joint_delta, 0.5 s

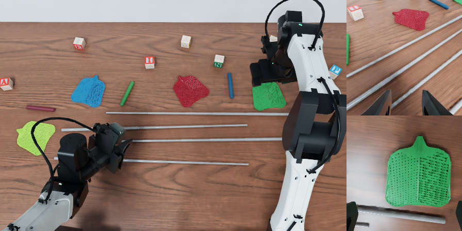R joints -5 135 119 -70 -2 -13, 475 -291 84, 8 4 -100, 13 -99 -3, 91. L joints -9 68 12 24 27 13, 283 134 100, 68 -55 -49, -61 -79 3, 30. Camera 3 -16 893, 41 2 -91, 1 -100 -2

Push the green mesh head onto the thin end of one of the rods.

R496578628445509495500 L476609593452644656499
